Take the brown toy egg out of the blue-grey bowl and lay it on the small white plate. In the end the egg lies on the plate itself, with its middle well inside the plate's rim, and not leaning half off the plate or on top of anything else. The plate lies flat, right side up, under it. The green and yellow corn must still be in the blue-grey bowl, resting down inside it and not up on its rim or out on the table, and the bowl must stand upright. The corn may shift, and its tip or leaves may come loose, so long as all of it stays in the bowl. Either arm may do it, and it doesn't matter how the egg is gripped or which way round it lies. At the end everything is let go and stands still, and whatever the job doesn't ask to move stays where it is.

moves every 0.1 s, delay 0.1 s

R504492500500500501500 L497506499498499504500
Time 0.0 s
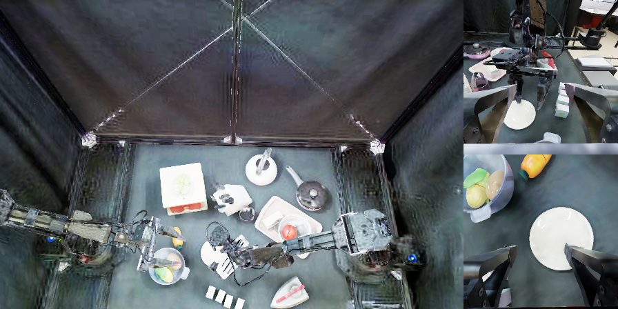C564 R491798295442581508447470421061 L468756293594529484514509599060

R507484500500500502500 L494511499497498508500
R514471500499500505500 L489518497495498514500
R519461501499500506500 L486521495493497517500
R525460502499500506500 L484521494493496519500
R529463501499499506500 L484519494494496519500
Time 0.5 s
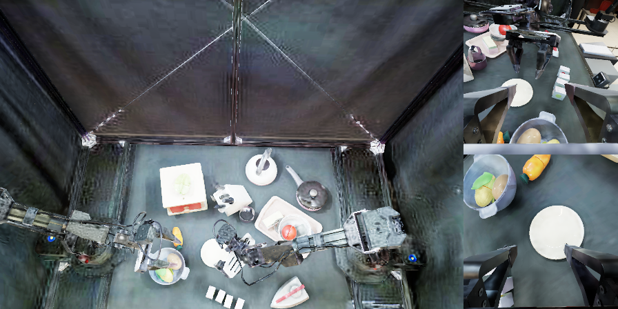C564 R498789295439579507448467421061 L462766293586548485505521598060

R533469502500499505500 L485516494497496518500
R535473502500499505500 L486515495498496518500
R537477501500499504500 L488515495500495518500
R538479502499499504500 L490515496501494519500
R536484501499500503500 L492516497503494519500
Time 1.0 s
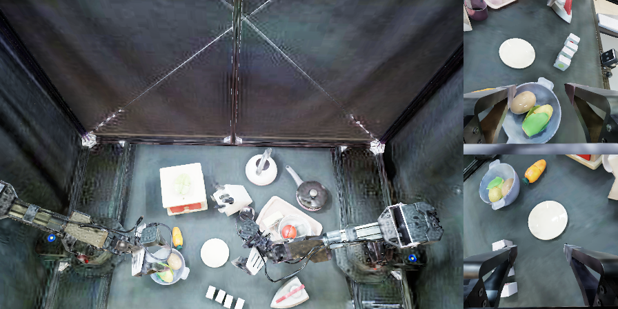C564 R513778296434575506451464421061 L454775291569572489489525596060

R534488502500500503500 L494516498504494519500
R522494501 L498508498503497512500
R517496501 L500507499503496511500
R517496501499500501500 L500510499504494514500
R513498501 L500513499506493516500
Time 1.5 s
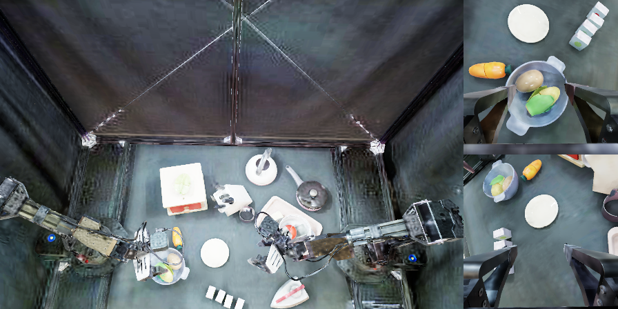C564 R524775297432573506453462421061 L451783291549587499475516596060

R506499501 L502511499507493515500
L503507500505496511500
L504505500505496509500
L504504500504496507500
L504504500504496507500
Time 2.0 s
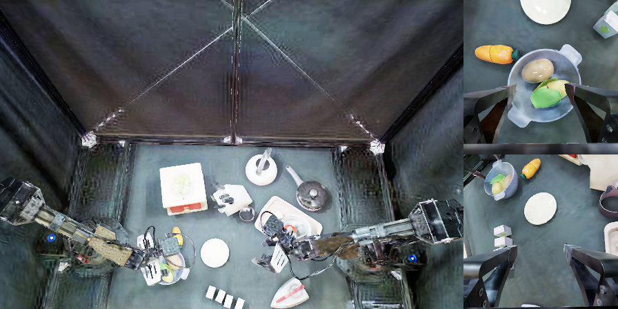C564 R525774297432573505453461421061 L450788291531595509464502593060

L505501500503498504500
L505501500503498503500
L506502499503498503500
L506504500503498504500
L505501500502499503500
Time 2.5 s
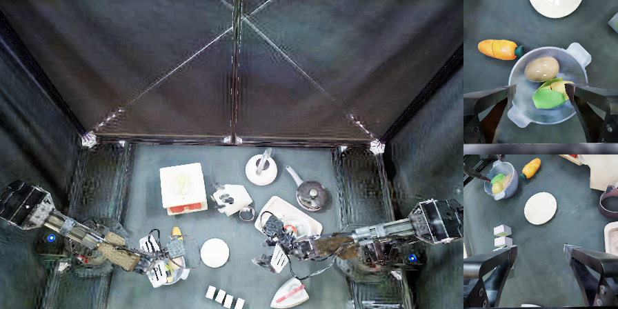C564 R525774297432573505453461421061 L450791292522596515461495592060

L505498499
L504496499
L505496499
L505496499
L504496500
L504496500
L504496499
L504496499
L504496499
L504496500
L505496500
L504497500
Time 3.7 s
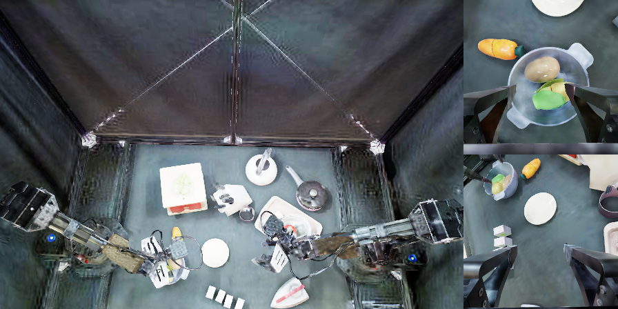C564 R525774297432573505453461421061 L451791292521597516460494592060

L503498500
L503497500
L503497500
L503497500
L502498500
L502498500
L503498500
L502498500
L503498500
L503498500
L503497500
L503497500
L503498500
L503501501
L505503501
L505505501500501499500
L504506502
L503507503501502499500
L502507504
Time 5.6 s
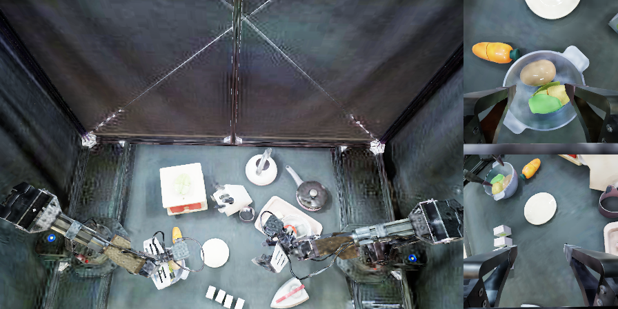C564 R525774297432573505453461421061 L453793291523596515462495592060

L501509505
L501510505
L500509506
L500509506
L500509506
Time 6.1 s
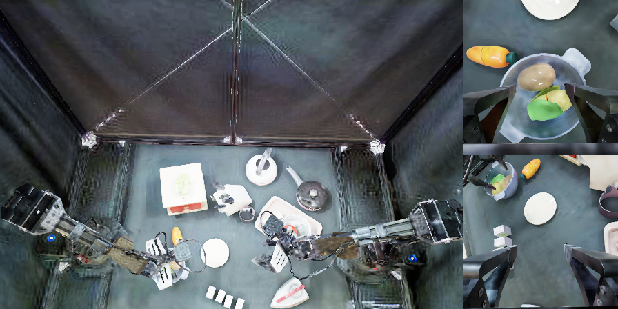C564 R525774297432573505453461421061 L454796291523596515463495593060

L500509506
L500509505
L500510505
L500509505
L499509506
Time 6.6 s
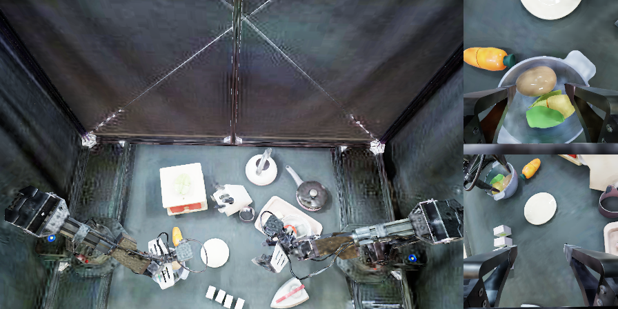C564 R525774297432573505453461421061 L455799292523596515463495593060

L499509506
L499507505
L499507505
L499507504
L498505504
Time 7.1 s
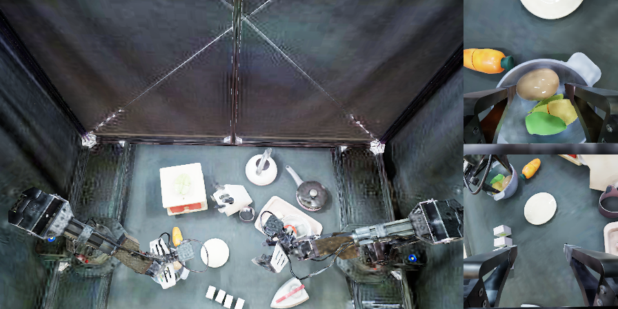C564 R525774297432573505453461421061 L456802292523596515463495593060

L498503505
L497503505
L497502504
L497502505
L498502504
L498502504
L497502505
L497502505
L497502505
L497502505
L497502505
L497502505
L498501503
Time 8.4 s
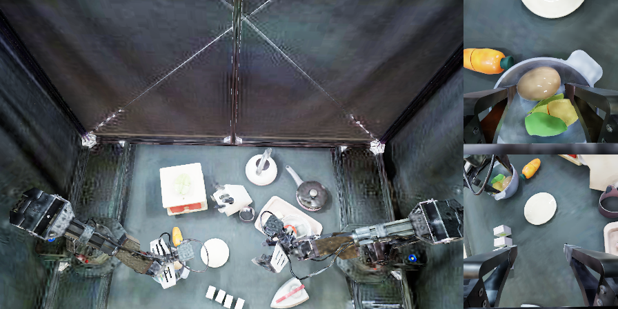C564 R525774297432573505453461421061 L455802293523596515463494593060

hold
hold
hold
L500500501500500500495
L500500501500500500495
L500500500500500500492
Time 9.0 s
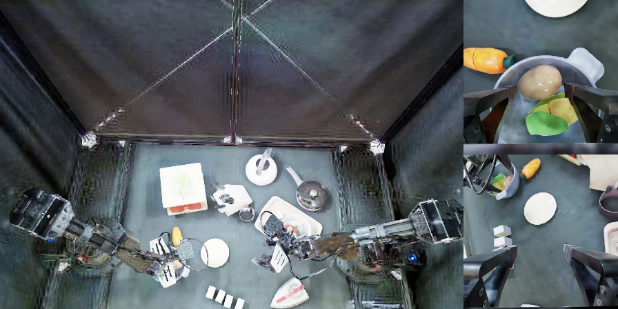C564 R525774297432573505453461421061 L455803293523596516462494592056

L500500499500500500492
L501499499499500500492
L500500499500501500495
L500500499500501500495
L499491499500501500506
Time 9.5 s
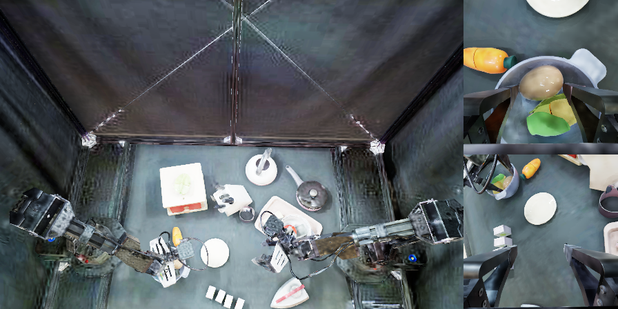C564 R525774297432573505453461421061 L455803293523596515462494592054

L498483498
L501463497
L505447494
L519451497
L531462500
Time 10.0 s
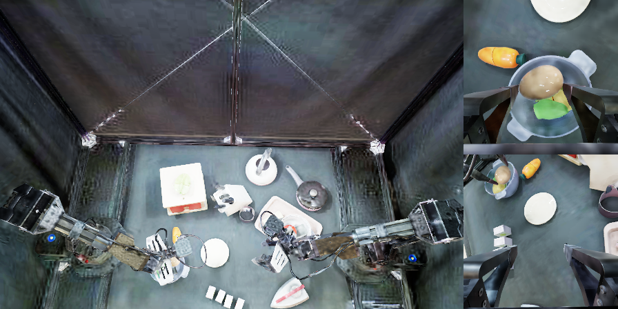C564 R525774297432573505453461421061 L455790294521596516462493592054

L534473502
L539483506
L542490506
L543493507
L543497507
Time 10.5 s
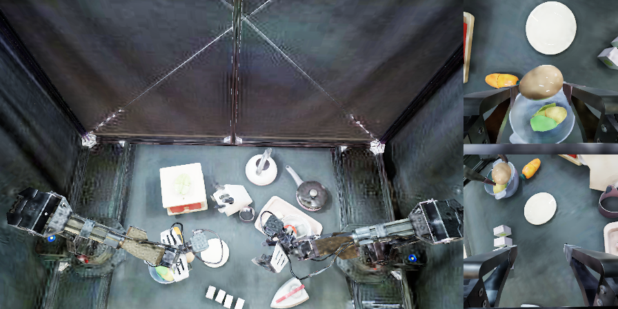C564 R525774297432573505453461421061 L469784297521597516462493592054

L545501507
L544502506
L538511505
L532517504
L526517502
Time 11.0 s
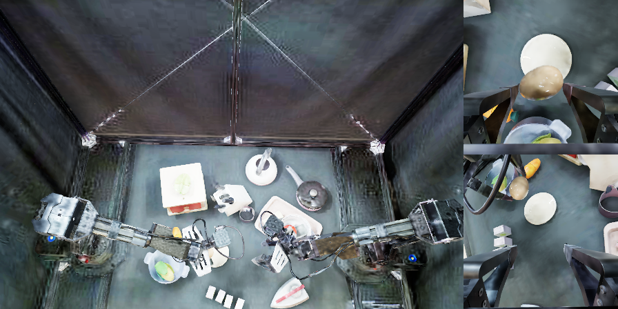C564 R525774297432573505453461421061 L483791300520597516462493592054

L519514501
L514512499
L511510498
L509508499
L507506500
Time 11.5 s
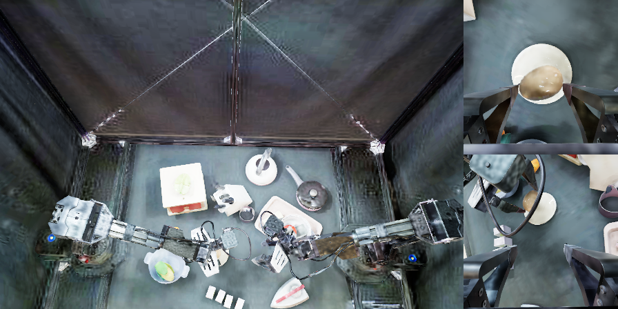C564 R525774297432573505453461421061 L488798301521597515463493593054

L504505500
L503505500
L502505499
L502503499
L502502499
